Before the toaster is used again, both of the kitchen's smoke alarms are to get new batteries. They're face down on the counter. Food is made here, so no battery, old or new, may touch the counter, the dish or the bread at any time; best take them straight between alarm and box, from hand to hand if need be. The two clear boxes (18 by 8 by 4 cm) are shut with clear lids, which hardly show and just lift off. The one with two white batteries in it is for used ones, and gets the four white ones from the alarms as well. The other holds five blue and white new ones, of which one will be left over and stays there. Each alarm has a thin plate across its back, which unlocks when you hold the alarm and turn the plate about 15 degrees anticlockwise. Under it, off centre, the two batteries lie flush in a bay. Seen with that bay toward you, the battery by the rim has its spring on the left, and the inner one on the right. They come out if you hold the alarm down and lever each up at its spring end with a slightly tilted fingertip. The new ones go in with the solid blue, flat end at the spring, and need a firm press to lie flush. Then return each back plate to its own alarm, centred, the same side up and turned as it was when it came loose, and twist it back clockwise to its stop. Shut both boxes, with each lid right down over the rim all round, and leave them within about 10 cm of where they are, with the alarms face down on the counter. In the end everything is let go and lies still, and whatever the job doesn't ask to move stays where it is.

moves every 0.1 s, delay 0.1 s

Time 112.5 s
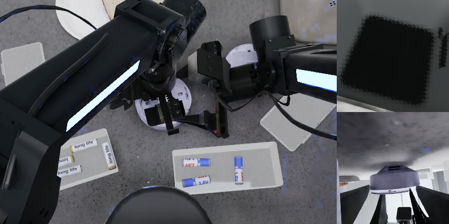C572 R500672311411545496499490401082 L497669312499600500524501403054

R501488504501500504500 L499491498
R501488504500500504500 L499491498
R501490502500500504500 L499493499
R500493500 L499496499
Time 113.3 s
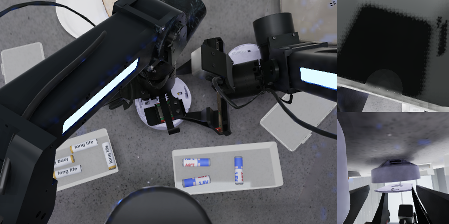C572 R500669312409542497499490400082 L496667311499600499526500403054

hold
L490499500
L481498500
L475499501
L475500501
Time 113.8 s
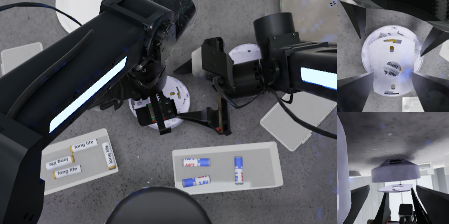C572 R501669312409542497499490400082 L492666311499600499527499404054

L483494502
L490488503
L482482506501503500490
L471478509500504501490
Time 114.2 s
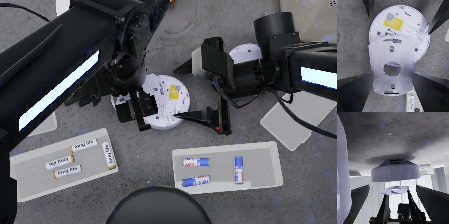C572 R501669312409542497499490400082 L486664311499600500527500404054

R499500499502500500500 L456496515500505501490
R498499497504499500500 L449516517500507501490
R497499497505498500500 L463536512500506501490
R497499496506498499500 L481546508500505501490
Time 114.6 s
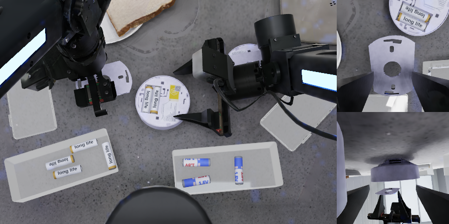C572 R500668311409542497500493400082 L469662317499600500523500403054

R497500496505498499500 L496539503500504500490
R498500498505499499500 L498527503
R499502499503500499500 L498519503
R499502500 L499520501
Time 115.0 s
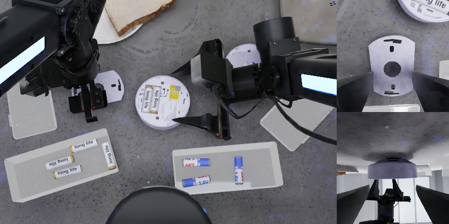C572 R500668310409541498501498400082 L466674318499600500520500402054

R499502500 L500519500
R499502500 L500516500
R500502500 L500511499
L499507499
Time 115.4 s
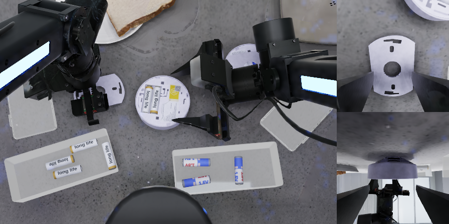C572 R500668310409542498501499400082 L466679318499600500520501402054

L499505499
L499505499
L500505499
L500505499
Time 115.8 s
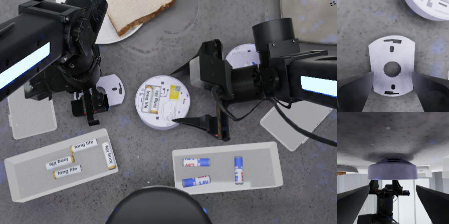C572 R500668310409542498501499400082 L466679318500600501520501402054

L499504499
L500502499
L500502499
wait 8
L500501499500500500516
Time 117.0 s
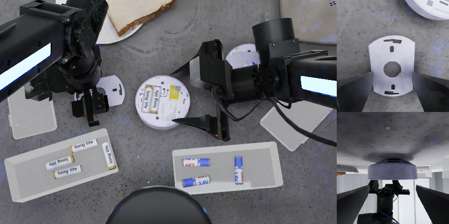C572 R500668310409542499501499400082 L466680318499600500519501402054

L500501499500500500516
L499494500500500500510
L499487501
R496505500 L499481501
